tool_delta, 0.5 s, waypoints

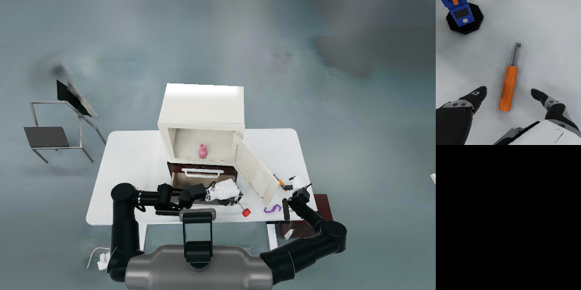R 385 1211 601, -34 85 39, 73 -1 68, 53, tips 10 102 204, 8 180 212, -5 121 139, -23 127 137, -41 133 146. L 102 1033 421, 50 86 -13, 79 -38 49, 5, tips 4 119 197, 6 155 201, 14 120 137, 31 123 129, 49 129 136. Camera 1267, 1 82 57, 100 -1 0

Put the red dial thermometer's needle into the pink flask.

R500500501500500500505t500501500i500499500 L495542419453403426495t500500500
